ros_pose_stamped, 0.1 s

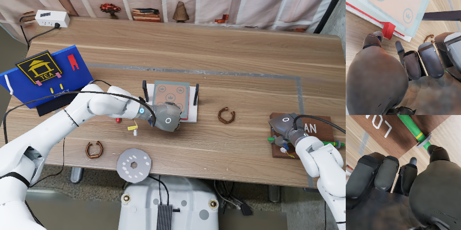R 447 -382 87, -1 -25 -97, -100 3 0, 30, tips -61 -144 231, -58 -183 231, -28 -136 138, -7 -141 132, 7 -153 121. L 496 20 76, 57 -2 -82, -2 -100 2, 31, tips -65 147 221, -65 187 220, -32 148 126, -15 158 120, 5 161 111. Camera 110 -17 1036, 39 2 -92, 5 -100 0
right_pose: {position: {x: 0.4469, y: -0.3823, z: 0.0868}, orientation: {x: 0.690, y: -0.712, z: 0.088, w: 0.093}}
right_gripper: {position: 0.0298}
right_thumb: {thumb_x: -0.0606, thumb_y: -0.1439, thumb_z: 0.2313}
right_index: {index_x: -0.0585, index_y: -0.1828, index_z: 0.2306}
right_middle: {middle_x: -0.0282, middle_y: -0.1363, middle_z: 0.1377}
right_ring: {ring_x: -0.0068, ring_y: -0.1408, ring_z: 0.1324}
right_little: {little_x: 0.0068, little_y: -0.1526, little_z: 0.1207}
left_pose: {position: {x: 0.4962, y: 0.0200, z: 0.0757}, orientation: {x: 0.955, y: -0.006, z: 0.297, w: 0.011}}
left_gripper: {position: 0.0306}
left_thumb: {thumb_x: -0.0650, thumb_y: 0.1467, thumb_z: 0.2208}
left_index: {index_x: -0.0648, index_y: 0.1872, index_z: 0.2205}
left_middle: {middle_x: -0.0318, middle_y: 0.1484, middle_z: 0.1257}
left_ring: {ring_x: -0.0154, ring_y: 0.1575, ring_z: 0.1201}
left_little: {little_x: 0.0048, little_y: 0.1615, little_z: 0.1110}

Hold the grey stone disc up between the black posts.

right_pose: {position: {x: 0.4467, y: -0.3822, z: 0.0866}, orientation: {x: 0.690, y: -0.712, z: 0.088, w: 0.093}}
right_gripper: {position: 0.0323}
right_index: {index_x: -0.0584, index_y: -0.1827, index_z: 0.2305}
left_pose: {position: {x: 0.4830, y: 0.0159, z: 0.0881}, orientation: {x: 0.962, y: 0.056, z: 0.264, w: 0.041}}
left_gripper: {position: 0.0337}
left_thumb: {thumb_x: -0.0647, thumb_y: 0.1473, thumb_z: 0.2206}
left_index: {index_x: -0.0646, index_y: 0.1867, index_z: 0.2203}
